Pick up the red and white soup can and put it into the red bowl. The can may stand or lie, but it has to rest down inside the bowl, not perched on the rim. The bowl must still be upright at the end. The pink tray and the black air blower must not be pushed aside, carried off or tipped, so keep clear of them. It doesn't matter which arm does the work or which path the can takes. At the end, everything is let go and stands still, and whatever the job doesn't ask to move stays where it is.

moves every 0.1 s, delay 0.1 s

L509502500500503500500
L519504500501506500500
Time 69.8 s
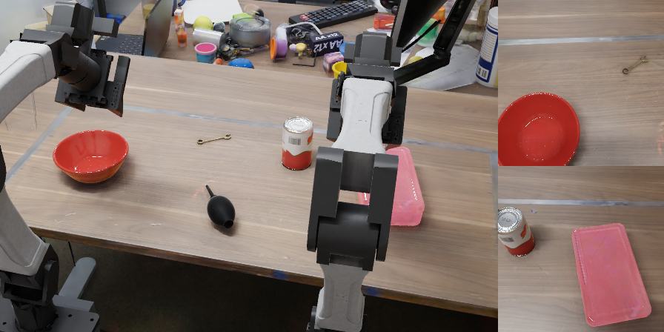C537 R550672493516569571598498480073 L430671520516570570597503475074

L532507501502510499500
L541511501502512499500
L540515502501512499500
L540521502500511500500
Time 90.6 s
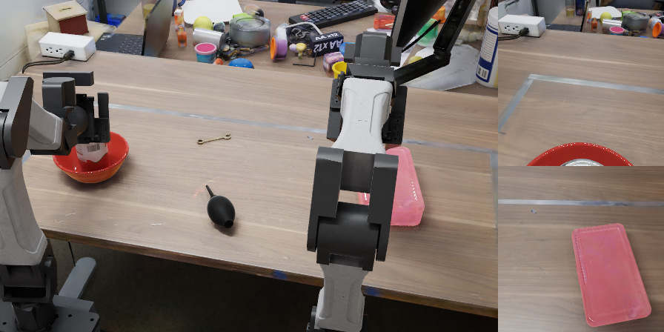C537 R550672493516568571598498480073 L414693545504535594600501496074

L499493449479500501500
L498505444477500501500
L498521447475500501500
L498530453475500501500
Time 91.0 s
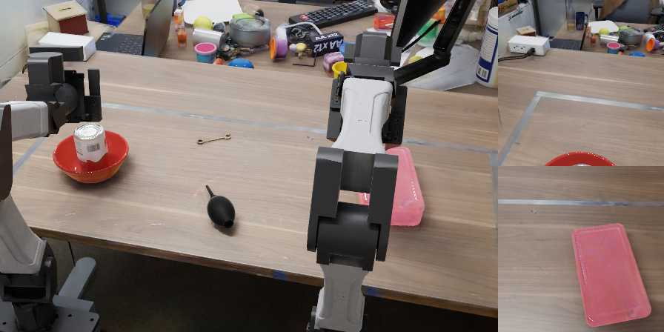C537 R550672493516568571598498480073 L414680536504535594600501496074

L500535465477501501500
L500535474479501501500
L500533480482501501500
L500530484484500501500
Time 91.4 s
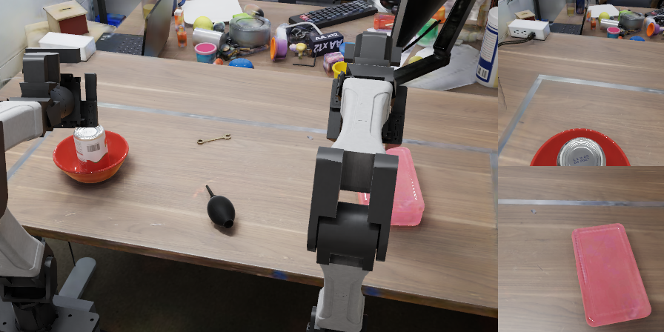C537 R550672493516568571598498480073 L414682531503542591600501496074

L500527485485500501500
L500526486486500501500
L500525486486500501500
L500525487487500501500
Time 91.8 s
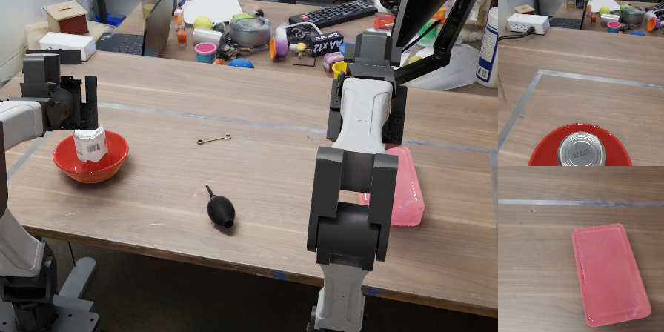C537 R550672493516568571598498480073 L414682530503543590600501496074

L500525487487500501500
L500524487487500501500
L499525487487500501500
L499524487487500501500
L499525487487500501500
L500524487487500501500
L500524487487500501500
L500524487487500501500
L499525487487500501500
L499524487487500501500
L499523488487500501500
L500522488488500500500
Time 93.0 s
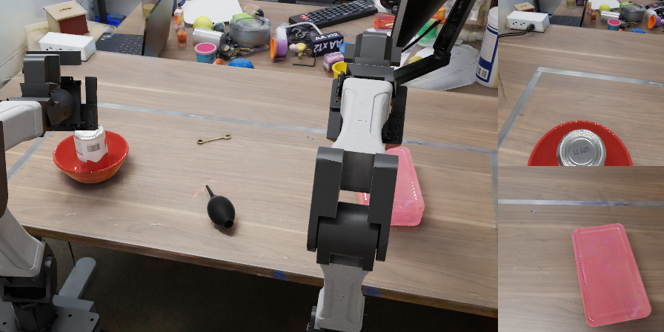C537 R550672493516568571598498480073 L414683530503545589600501496074

L500522489488500500500
L500523489488500500500
L500522489488501501500
L501522489489501501500
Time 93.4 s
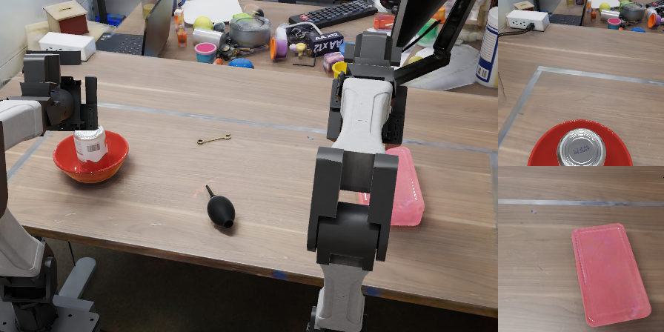C537 R550672493516568571598498480073 L414683530503545589600501496074

L501522489489501501500
L501522489489500500500
L500522489489500500500
L500522489489500500500
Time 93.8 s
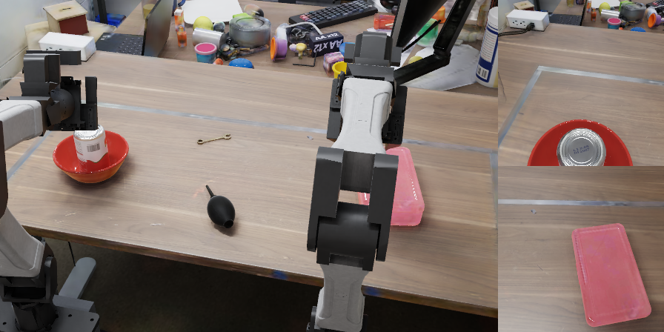C537 R550672493516568571598498480073 L414683530503545589600501496074

L500522489489500501500
L501522489489501501500
L500522489489500501500
L499522489489500501500
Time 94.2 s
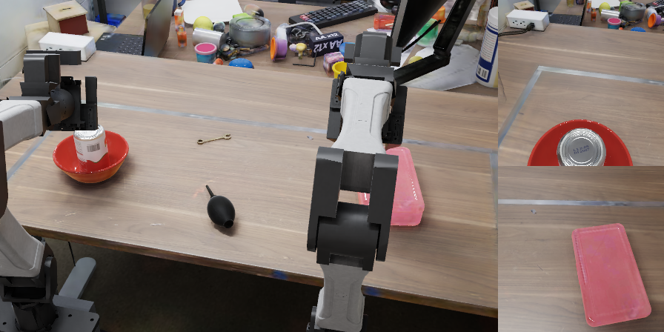C537 R550672493516568571598498480073 L413683530503545589600501496074

L500522489489500500500
L499522489489500500500
L500522489489500500500
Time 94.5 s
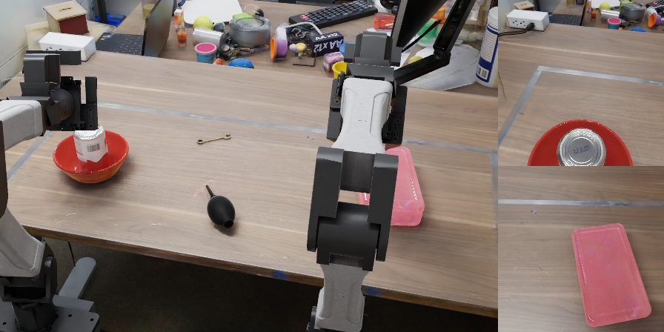C537 R550672493516568571598498480073 L413683530503545589600501496074

done
